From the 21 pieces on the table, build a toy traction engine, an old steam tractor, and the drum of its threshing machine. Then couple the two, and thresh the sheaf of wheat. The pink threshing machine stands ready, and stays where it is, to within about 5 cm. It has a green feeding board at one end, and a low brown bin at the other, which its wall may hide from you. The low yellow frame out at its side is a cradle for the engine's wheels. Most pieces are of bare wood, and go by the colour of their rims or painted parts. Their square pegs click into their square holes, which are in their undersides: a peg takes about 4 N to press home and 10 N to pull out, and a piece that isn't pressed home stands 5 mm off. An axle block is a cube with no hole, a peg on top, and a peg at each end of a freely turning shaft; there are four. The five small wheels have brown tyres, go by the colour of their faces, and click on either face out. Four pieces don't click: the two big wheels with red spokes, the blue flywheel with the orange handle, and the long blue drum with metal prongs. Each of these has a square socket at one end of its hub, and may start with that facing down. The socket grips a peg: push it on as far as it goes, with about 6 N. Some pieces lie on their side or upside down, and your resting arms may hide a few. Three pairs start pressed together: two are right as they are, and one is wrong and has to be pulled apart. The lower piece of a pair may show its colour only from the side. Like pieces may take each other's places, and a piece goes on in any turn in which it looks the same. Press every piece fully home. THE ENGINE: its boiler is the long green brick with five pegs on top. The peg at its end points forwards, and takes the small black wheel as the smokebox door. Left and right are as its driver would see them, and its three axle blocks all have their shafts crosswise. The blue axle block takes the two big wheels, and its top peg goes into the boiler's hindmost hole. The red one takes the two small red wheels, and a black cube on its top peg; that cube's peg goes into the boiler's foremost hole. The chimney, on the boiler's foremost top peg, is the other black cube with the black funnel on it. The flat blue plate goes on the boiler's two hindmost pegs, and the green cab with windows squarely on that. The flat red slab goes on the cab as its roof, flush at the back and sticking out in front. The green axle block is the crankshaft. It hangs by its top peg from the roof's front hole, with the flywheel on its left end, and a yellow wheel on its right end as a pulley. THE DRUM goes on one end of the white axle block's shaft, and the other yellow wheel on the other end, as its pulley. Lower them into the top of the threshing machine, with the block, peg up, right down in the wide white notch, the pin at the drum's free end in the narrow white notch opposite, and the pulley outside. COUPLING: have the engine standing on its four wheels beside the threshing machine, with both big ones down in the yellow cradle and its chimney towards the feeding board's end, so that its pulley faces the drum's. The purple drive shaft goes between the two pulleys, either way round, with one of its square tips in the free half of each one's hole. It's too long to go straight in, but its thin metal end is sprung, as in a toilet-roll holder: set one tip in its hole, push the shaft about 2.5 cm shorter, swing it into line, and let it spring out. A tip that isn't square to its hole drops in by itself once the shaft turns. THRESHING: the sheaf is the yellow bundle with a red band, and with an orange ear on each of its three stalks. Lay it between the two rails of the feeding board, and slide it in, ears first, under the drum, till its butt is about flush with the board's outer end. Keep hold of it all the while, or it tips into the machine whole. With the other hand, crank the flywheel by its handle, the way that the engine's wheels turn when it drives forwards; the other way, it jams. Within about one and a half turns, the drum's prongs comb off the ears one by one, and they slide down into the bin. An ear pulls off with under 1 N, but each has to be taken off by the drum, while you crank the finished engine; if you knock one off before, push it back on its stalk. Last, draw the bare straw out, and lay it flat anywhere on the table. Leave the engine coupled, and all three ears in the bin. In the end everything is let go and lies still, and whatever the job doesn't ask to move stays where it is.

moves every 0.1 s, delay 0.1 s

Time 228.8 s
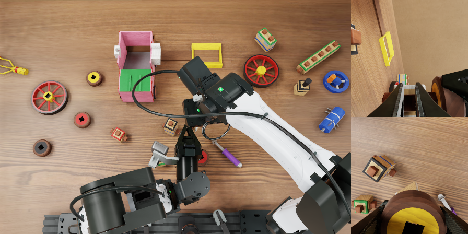C571 R511692316483597517597514518051 L506697315500508600511401508013

R500501499
R500501499
R500502499
hold
R500502499
hold
R500502499
R500502499
